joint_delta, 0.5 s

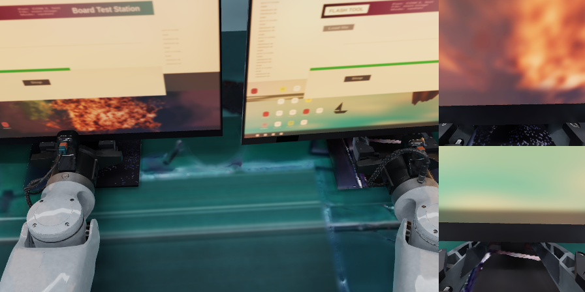R joints -61 -87 117 -49 -14 -5 22, 671 -333 38, 98 2 -21, 2 -100 0, 79. L joints 55 -87 -85 -38 -4 -7 0, 719 207 43, 98 -1 -19, -2 -100 -1, 63. Camera 88 -1 803, 60 -4 -80, -6 -100 0

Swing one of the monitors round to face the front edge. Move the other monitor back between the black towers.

R558516493567496492490485 L597505495363496547508516
